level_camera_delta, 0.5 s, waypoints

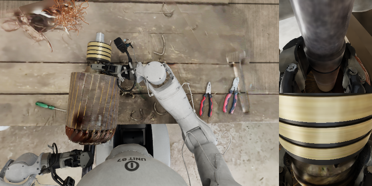R -147 670 115, -95 27 14, 27 96 -3, 96. L -175 671 -242, 97 21 8, -21 98 2, 46. Camera 771, 4 100 2, 100 -4 0

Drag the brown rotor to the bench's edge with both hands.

R500499501500500500489 L500500502500500500490
